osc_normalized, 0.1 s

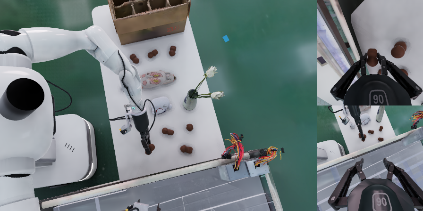R 343 -351 340, 26 45 -85, 94 -32 12, 74. L 365 -127 88, 7 -70 -71, 17 71 -69, 39. Camera 404 -215 1333, 4 24 -97, 99 -15 0

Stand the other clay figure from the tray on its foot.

[0.000, 0.000, 0.000, 0.000, 0.000, 0.000, -0.51, 0.035, 0.007, -0.006, 0.008, -0.096, -0.068, 1.00]
